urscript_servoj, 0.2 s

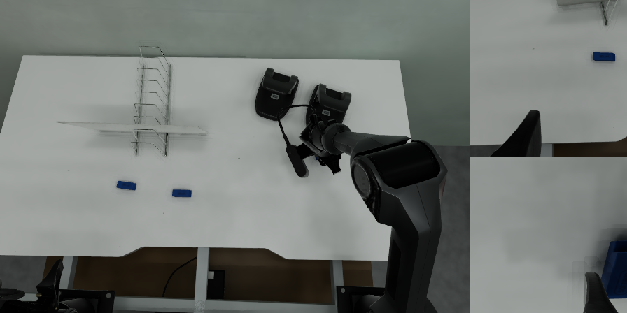R joints 16 133 -69 -37 34 -64, 379 -270 26, 11 -32 -94, 94 34 0, 34. L joints -1 5 -27 5 69 3, 97 312 300, 73 4 -68, -4 -99 -11, 94. Camera 105 -23 829, 31 0 -95, -1 -100 0
servoj([0.2796, 2.3236, -1.2005, -0.6504, 0.5958, -1.1119]) # right
rq_move(168) # right
servoj([-0.0138, 0.0817, -0.4713, 0.0865, 1.1992, 0.0518]) # left
rq_move(15) # left

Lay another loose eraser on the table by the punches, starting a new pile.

servoj([0.2794, 2.2756, -1.1945, -0.6159, 0.6297, -1.1553]) # right
rq_move(153) # right
servoj([-0.0972, 0.4426, -0.5505, 0.2113, 1.1026, 0.1579]) # left
rq_move(42) # left
